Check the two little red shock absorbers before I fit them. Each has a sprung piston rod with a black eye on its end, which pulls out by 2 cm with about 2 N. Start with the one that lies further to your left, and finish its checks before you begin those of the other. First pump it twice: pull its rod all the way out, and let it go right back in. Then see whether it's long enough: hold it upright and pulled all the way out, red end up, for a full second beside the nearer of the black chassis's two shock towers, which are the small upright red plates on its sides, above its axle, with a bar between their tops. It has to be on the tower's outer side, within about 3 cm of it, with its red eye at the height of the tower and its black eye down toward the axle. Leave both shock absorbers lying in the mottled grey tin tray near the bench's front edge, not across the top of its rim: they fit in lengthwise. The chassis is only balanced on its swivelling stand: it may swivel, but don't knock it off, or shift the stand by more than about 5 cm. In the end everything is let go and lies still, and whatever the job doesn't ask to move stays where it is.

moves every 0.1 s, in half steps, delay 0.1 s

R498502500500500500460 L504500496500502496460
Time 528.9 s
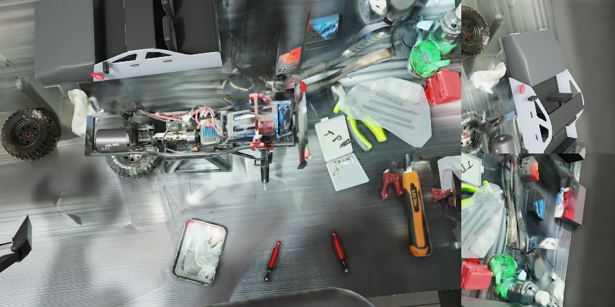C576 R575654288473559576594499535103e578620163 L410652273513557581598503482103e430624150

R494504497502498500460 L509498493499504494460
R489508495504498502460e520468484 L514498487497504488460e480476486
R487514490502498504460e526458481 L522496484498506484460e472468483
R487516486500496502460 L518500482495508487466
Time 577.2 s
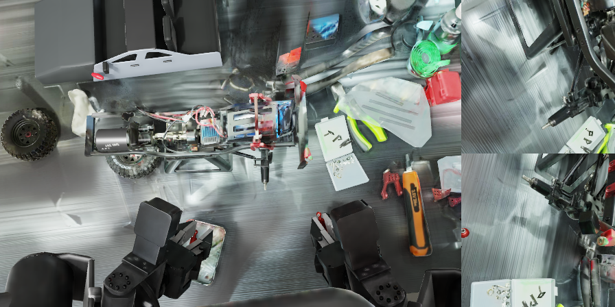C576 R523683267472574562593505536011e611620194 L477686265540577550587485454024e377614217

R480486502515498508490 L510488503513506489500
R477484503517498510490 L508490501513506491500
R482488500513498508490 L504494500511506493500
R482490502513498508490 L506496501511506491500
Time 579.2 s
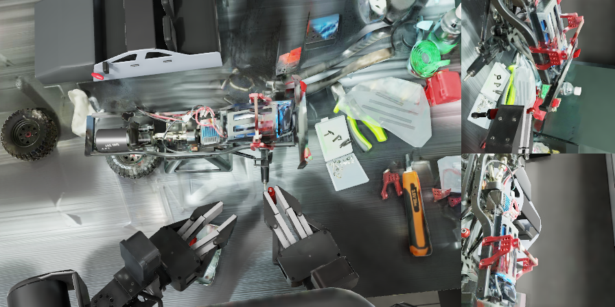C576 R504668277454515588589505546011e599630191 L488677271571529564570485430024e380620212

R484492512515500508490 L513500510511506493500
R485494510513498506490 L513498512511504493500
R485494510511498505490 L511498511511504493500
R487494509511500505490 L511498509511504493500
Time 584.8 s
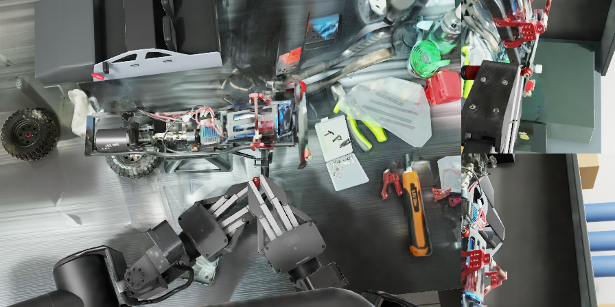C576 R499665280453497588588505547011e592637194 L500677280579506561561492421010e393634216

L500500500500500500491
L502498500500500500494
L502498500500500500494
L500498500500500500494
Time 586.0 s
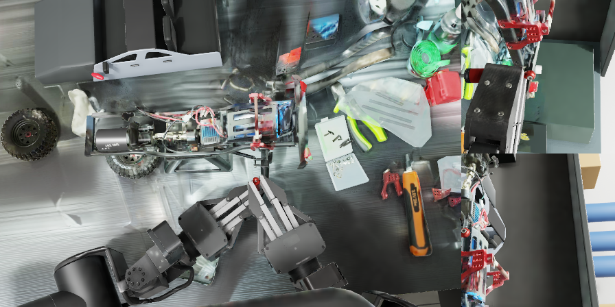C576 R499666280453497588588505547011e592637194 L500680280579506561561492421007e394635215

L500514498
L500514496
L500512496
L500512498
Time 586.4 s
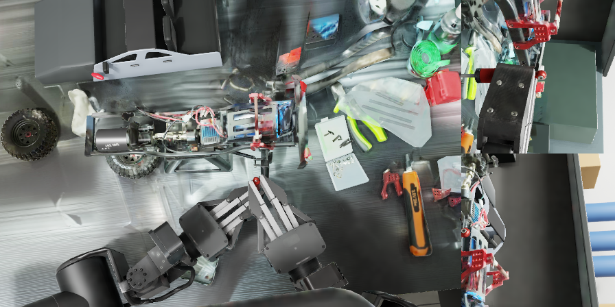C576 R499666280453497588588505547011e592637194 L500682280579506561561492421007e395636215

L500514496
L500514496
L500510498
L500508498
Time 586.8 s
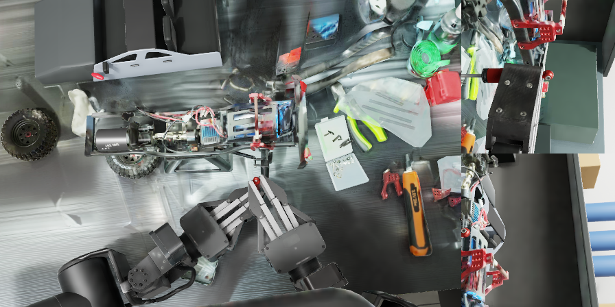C576 R499666280453497588588505547011e592637194 L500683280579505561561492421007e396637215

L500508496
L500508496
L500508498
L500508498
L500508496
L500508496
L500508498
L500508498
L500508496
L500508496
L500508498
L500508498
L500508498
L500508496
L500508496
L500508498498502502514
L500508498498502502512
L500506498500500502510
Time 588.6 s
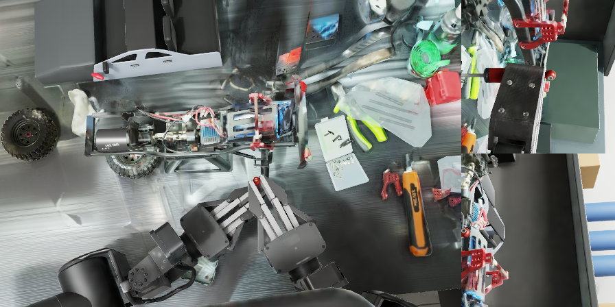C576 R499665281453496588588505547011e592637194 L501684279579507560561491421016e396637215

R502508500
R502506500
R502506500
R500504500
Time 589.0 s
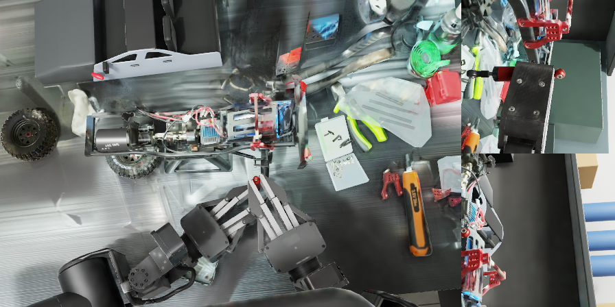C576 R499665281453496588588505547011e592637194 L500684279579507561561492421018e396637215

R500504500 L500488502
R500504500 L500476502
L498474504
L497474506
L499476506
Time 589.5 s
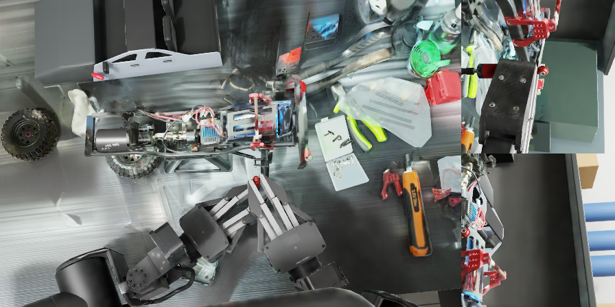C576 R499665281453497588588505547011e592637194 L500680279579507561561492421018e394635215

L499482506
L498488504
L498492504
L498494504500500498482
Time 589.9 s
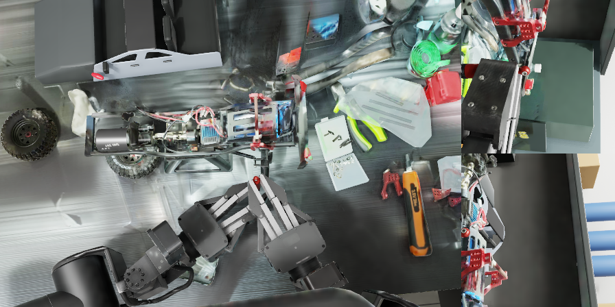C576 R499665281453497588588505547011e592637194 L500678280579507561561492421014e393634215

L500496504500500498482
L500498502500500500491
L502496500500500500495
L502496500500502500494
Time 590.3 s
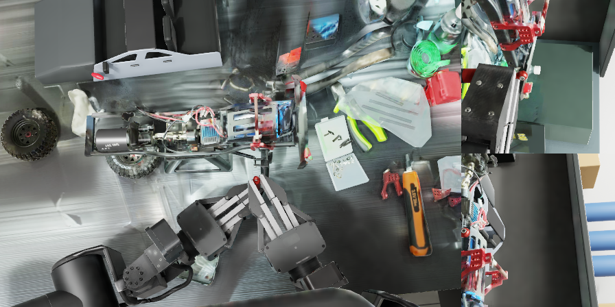C576 R499666281453497588588505547011e592637194 L500678280579507561561491422007e393634215

L502496500500502500494
R501500506 L502502504
R501500510 L503506510
R500498514 L503508512
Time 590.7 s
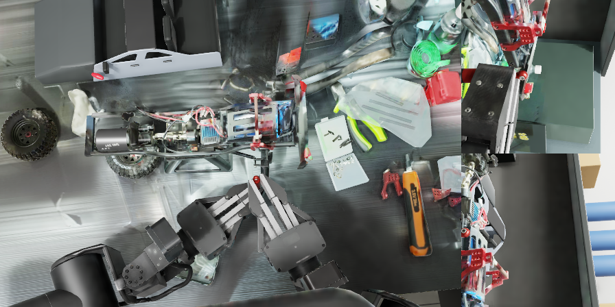C576 R499666282453498588588505547011e592637194 L500679281579507560561491421007e393634215

R499496512 L501506510
R499496510 L501508508
R499496510 L501508508
R499496510 L501508508
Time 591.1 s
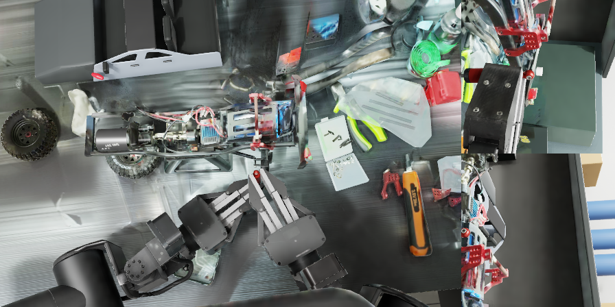C576 R499666283453498588588505547011e592637195 L500680282579507560561491421007e394635216

R499496510 L501506508
R501496510 L501506508
R501496510 L501506508
R499496508 L501504506
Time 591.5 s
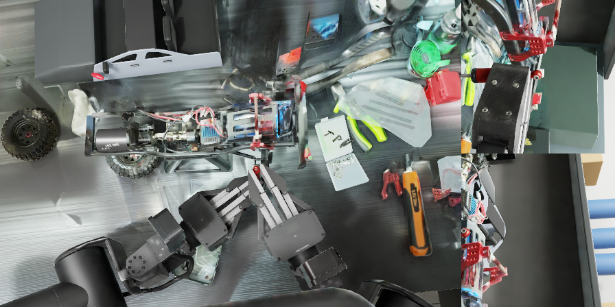C576 R499666285453498588588505547011e591638196 L500681284579507560561491421007e395636217

R499496508 L501504506
R499496508 L501506506
R501496508 L501506506
R501496508 L501506508
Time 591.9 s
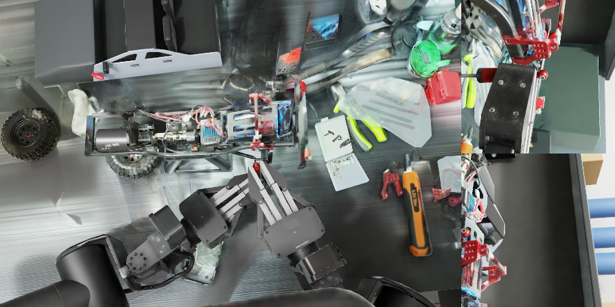C576 R499666286453498588588505547011e591638196 L500683285579507560561492421007e396637217

R499496510 L501506508e511508495
R499496508 L501504506e509508495
R499496506 L500506504
R499496508 L501506506
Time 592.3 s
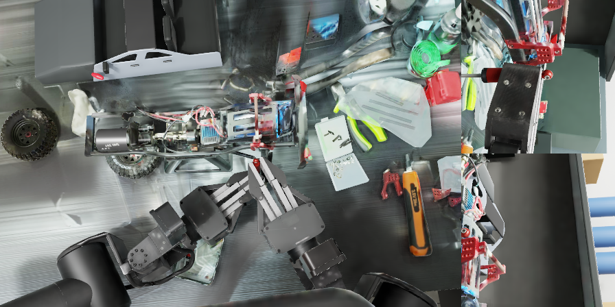C576 R499666287453497588588505547011e591639197 L500683286579507560561492421007e397637217

R499496506 L502504504
R500496504
R500496502
R500494502
R500494502
R500494502
R500494502
R500494500
R500494500
R498494500
R498496500
R500496500
R500496500
R498496500
R498496500
R500496500
R500496500
R498496500
R498496500
R498496500
R498496500
R500496500
R500496500
R498496500
R498492498 L500498496500500500514
R499488494 L499494494500500500511
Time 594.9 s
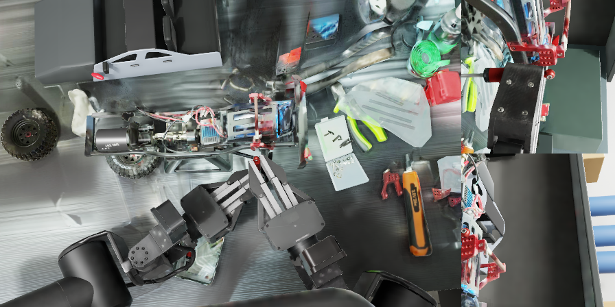C576 R499666288453497588588505547011e591639197 L500684287579507560561491421008e397637217

R499490490502496498490 L491494489500498500508
R504504486501494492490 L481492490500496502500
R504508486499492490490 L475494487500494504500
R501508488499492490490 L471492487500494504500
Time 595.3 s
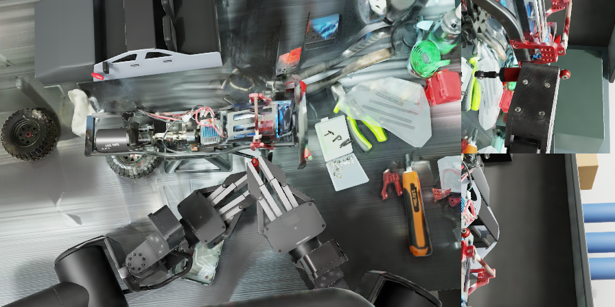C576 R498664286449497586586502551011e593637197 L498683284578509562563492422016e395636215

R501508488499492490490 L472492485
R502508486501490490490 L471492487500496502500
R504506486501490490490 L471494489500494504500
R503508488499492490490 L471494489500494504500
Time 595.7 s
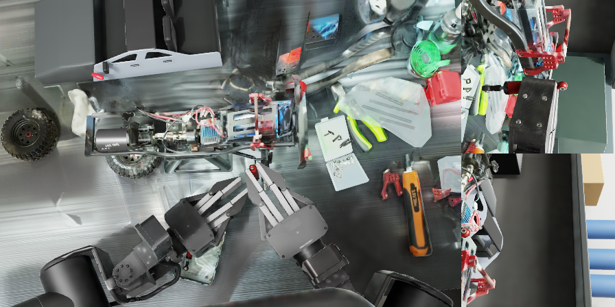C576 R498664284443499582582496557011e597635199 L492683281575512564565493425016e390632212

R501508490499492490490 L471492489
R501508488501492490490 L471492491500496502500
R503508488501492490490 L471492491
R503510490499492490490 L471492491500496502500
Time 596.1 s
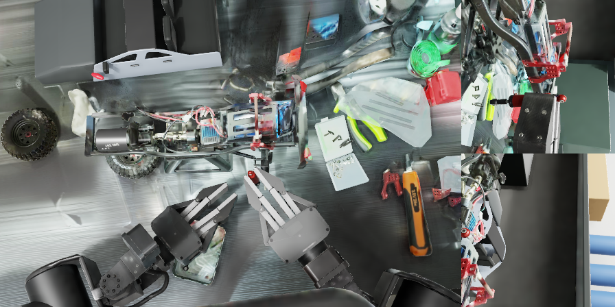C576 R498664282439501579579491561011e600633200 L487683279574514566567494426016e387629210

R501508490499492490490 L469492490500496502500
R501508490501492492490 L473492491500496502500e486484480
R501508490501492492490 L473492493500496502534e488484481
R501510490499492490490 L470490495500496502534
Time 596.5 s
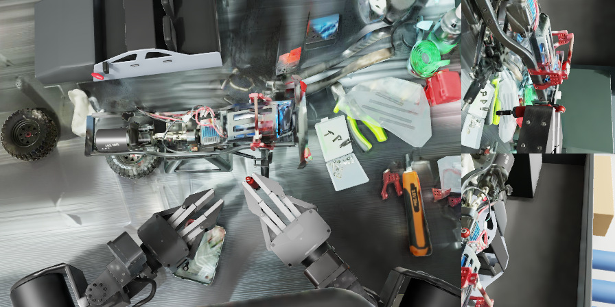C576 R497664280434504575574487566011e603632201 L482682277572516567569494428027e384625208

R501508492501492490490 L468490496502496502524
R501508492501492490490 L468490496502496502507
R501510492501492490490 L470490497500496502500
R501508490501492490490 L468490496500496502500
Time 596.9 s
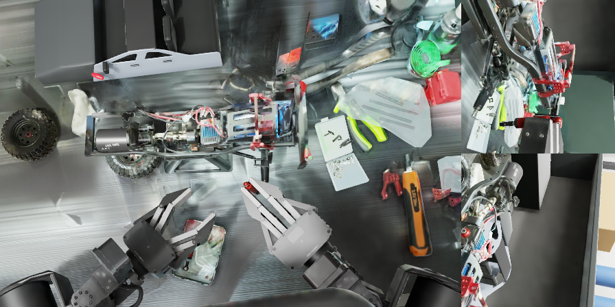C576 R496665278430507571569482570011e605630203 L476682275571519568570495429050e381622206

R501508492499492492490 L472490499
R499508492499492492490 L472492499502496500500
R501508492501492490490 L470490499502494502500
R499508490501492490490 L466492496
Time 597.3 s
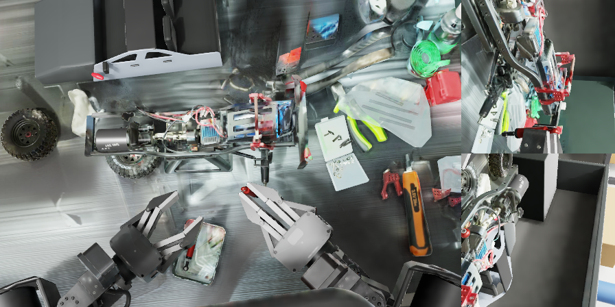C576 R496665277426510567564478574011e607628204 L471681274568520570572496431050e379618205

R499510490501492490490 L468490496500496502500
R499510492501492492490 L468492496
R499510492501490490490 L468490498
R501510492499492490490 L472492499500496502500
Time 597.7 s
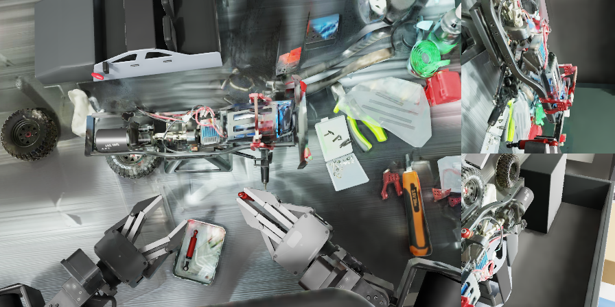C576 R495666275423514562558473577011e609627206 L465680272567521571573497432050e377614204

R501508492499494492490e504494498 L470494499
R499510492501492492490e504496498 L472490499
R499510494501492490490 L468492498502496502500
R501510494501492490490 L466494498
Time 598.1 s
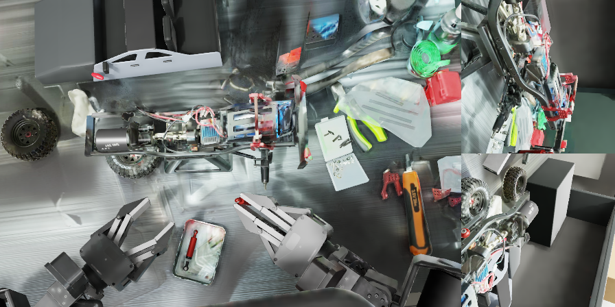C576 R493667273420518557551469581011e610626207 L459680271565523572575498433050e375610203

R501508494501492490490 L468492496500498502500
R501512492501492490490 L468492496500496502500
R499508492501494492490 L472490497
R499510492499492490490 L474492497500498500500
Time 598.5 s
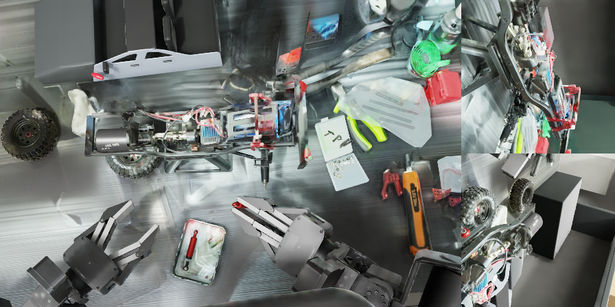C576 R493668272418522553544466583011e611625209 L453679270564524573576498435050e373607203

R497512492501488490490 L470494499500498502500
R499512492501488488490 L468494496
R499514492501490488490 L466494496500496502500
R497510492501490488490 L466494496
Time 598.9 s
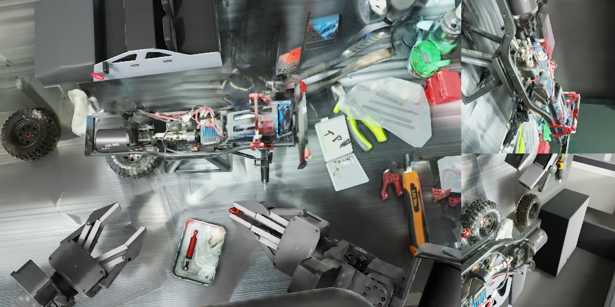C576 R492669270416527547536463586011e612625210 L448679269563525574576499435050e372604202

R501510494501494492490 L480494500
R495512489502486486490 L482496500500498502500
R490520481503478478490 L478494499
R493512491504484484490 L482492500
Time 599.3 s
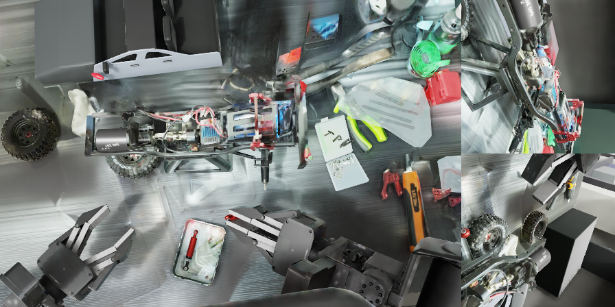C576 R490671268414535538522458588011e612625213 L444678269562526574577500436050e371602202

R493514489502484484490 L492494501
R492522485503478476490 L498496502
R493512491504484484490 L498496502
R491512493504484486490 L498494502
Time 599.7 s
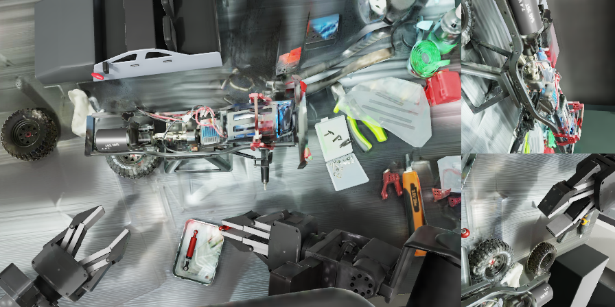C576 R488673265414544528505455589011e611626217 L444678268562527574577500436050e371601202

R490522485503478478490 L498494502
R491512493502484484490 L498494502
R489512493504484486490 L498494502
R489522487505478478490 L498494502
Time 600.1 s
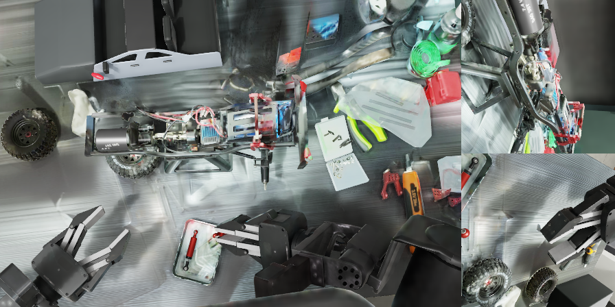C576 R485677262418556515483453587011e609629222 L443678268562526574577500436050e371601202

R491516491502484484490 L500496502
R491512495502484486490
R491522491503478478490
R491518495504484484490e476520515
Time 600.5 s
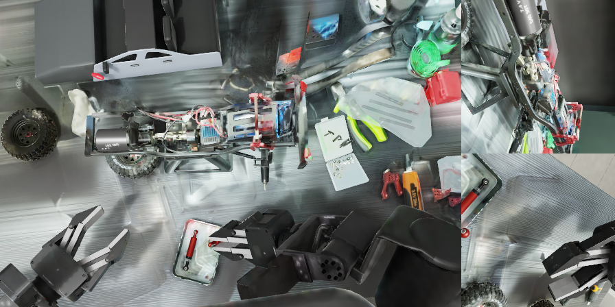C576 R483680260424565505467455583011e605632226 L443678269561526574577500436050e371601202

R489516495504484484490e474520517
R491526489503480478490
R491516495502484486490
R491518495502484484490
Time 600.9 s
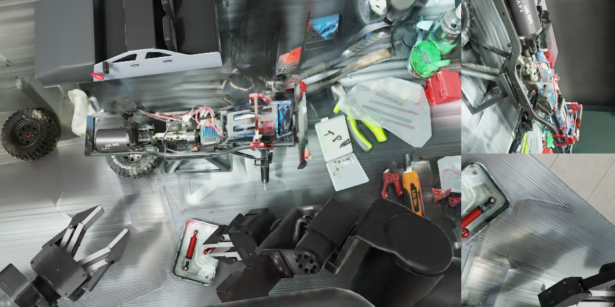C576 R481683258432573497452457577011e599636231 L443678269561526574577500436050e371601202

R491526491505478478490
R491518495504484486490
R493520495502484484490
R493526493503478478490
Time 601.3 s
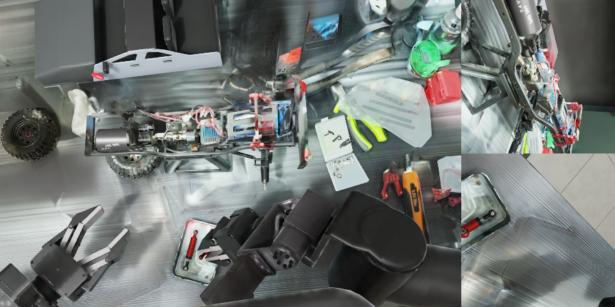C576 R479687256443581490436463568011e593639237 L443678269561526574577500436050e371601202

R490518497504484484490
R494518497504486484490
R495524493502482482490
R492522497502482484490
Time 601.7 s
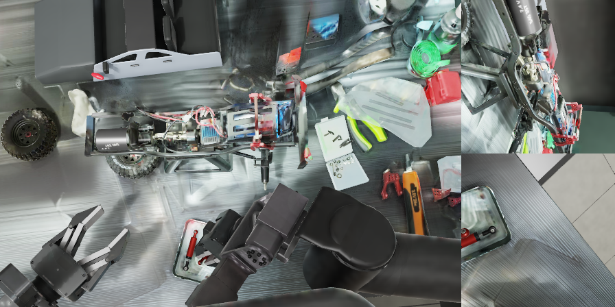C576 R477690254455588485424470557011e586641244 L443678269561526575577500436050e371601202

R494520499504484484490
R496520498504486484490
R496518496502486486490
R496518498501488488490
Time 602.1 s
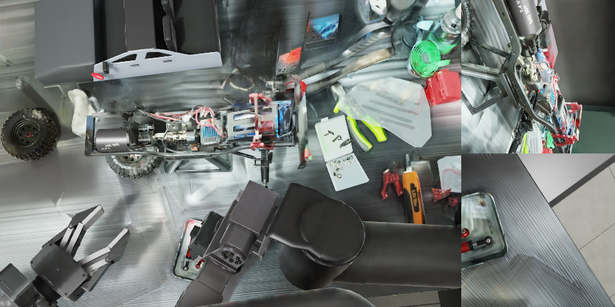C576 R476694253466592482415478547011e580642249 L443678269561526575577500436050e371601202

R496516500501490490490
R498516498501490490490
R500514500501490490490
R500514500501492490490
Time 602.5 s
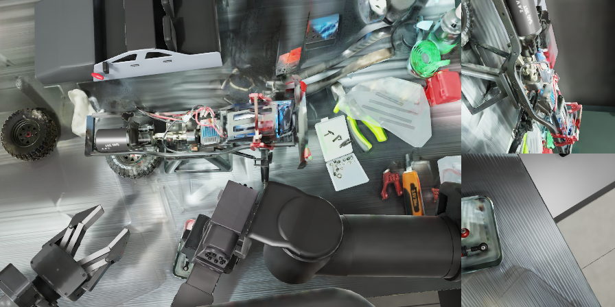C576 R475696253474595481410483540011e575642252 L443678269561526575577500436050e371601202

R500514500501494492490
R500512498501494492490
R502510500501496494490
R500510500501494494490
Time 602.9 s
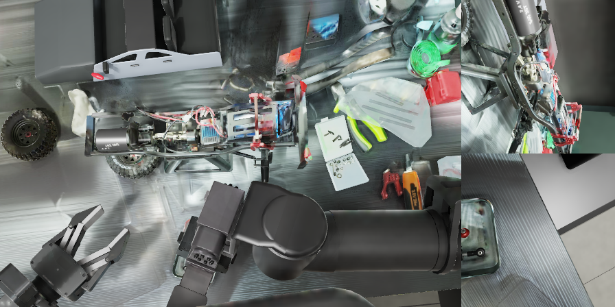C576 R475698253480596480407488534011e571642254 L443678269561526575577500436050e371601202

R502512498501494492490
R500512498501494492490
R500512500501492492490
R500512500501492492490
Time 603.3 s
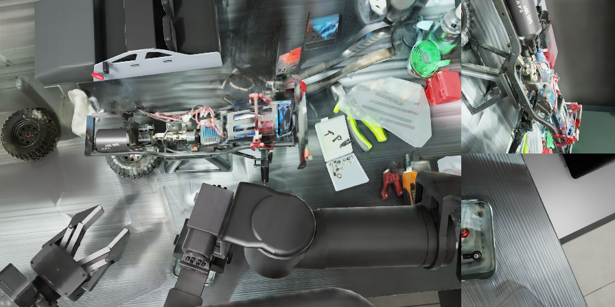C576 R475699252486597480405492529011e569642256 L443678269561526575577500436050e371601202

R502510500501496494490
R502512498501496494490
R502512500501494492490e486490520
R502508500e492490517
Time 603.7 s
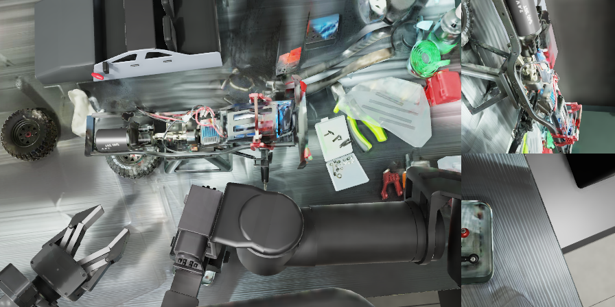C576 R475701251491598480403496525011e566641258 L443678269561526575577500436050e371601202

R502504504
R502504500
R502504500
R502504500
R502504500
R502504500
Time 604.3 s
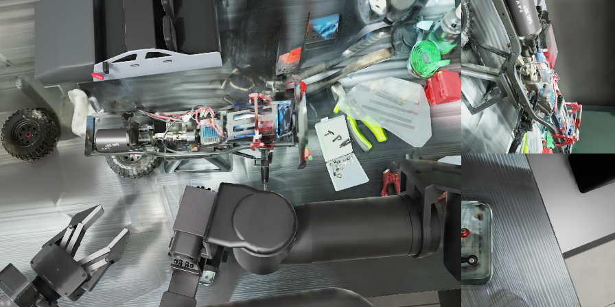C576 R475701252492598481403496524011e565640259 L443678269561526575577500436050e371601202

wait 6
R500504500
R500508498
R500506498
R500504498
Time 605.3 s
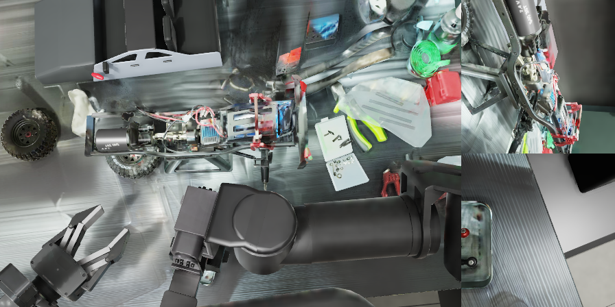C576 R475702252492598481403497525011e565641259 L443678269561526575577500436050e371601202

R500506500
R500506500
R500508500e501492512
R500508500e499492512
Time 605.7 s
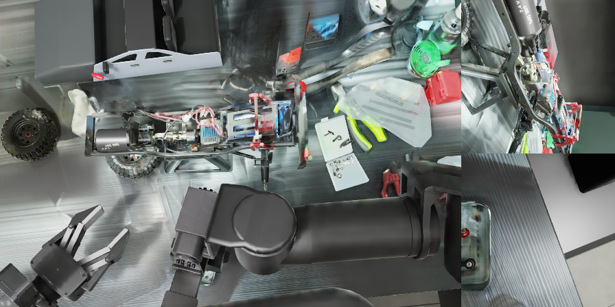C576 R475704251491598480403497525011e565640259 L443678269561526575577500436050e371601202

R502504504
R500500502500500500514
R500500502500500500509
R500500502500500500507
